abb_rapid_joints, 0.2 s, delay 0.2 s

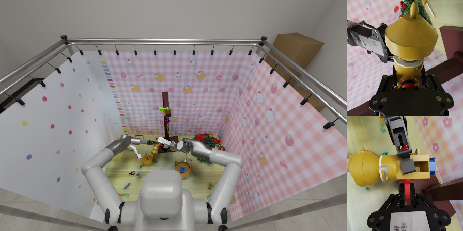R joints 92 36 -102 -103 71 29 1, 483 60 186, 43 66 -62, 90 -31 29, 9. L joints -88 43 114 -63 63 -44 59, 494 103 198, 2 -97 -24, 37 23 -90, 36. Camera -113 -31 1173, 69 0 -72, 0 -100 1
T_ROB_R: MoveAbsJ [92.0,36.1,-101.6,-102.8,71.0,29.5,0.7], vmax, fine, tool0;
T_ROB_R: g_MoveTo 8.8;
T_ROB_L: MoveAbsJ [-88.3,43.3,114.2,-63.5,63.3,-43.7,58.7], vmax, fine, tool0;
T_ROB_L: g_MoveTo 35.9;

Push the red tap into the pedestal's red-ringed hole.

T_ROB_R: MoveAbsJ [92.1,35.8,-101.3,-102.8,70.8,29.0,0.6], vmax, fine, tool0;
T_ROB_R: g_MoveTo 20.3;
T_ROB_L: MoveAbsJ [-88.2,43.0,114.3,-63.6,63.4,-43.7,58.9], vmax, fine, tool0;
T_ROB_L: g_MoveTo 24.3;
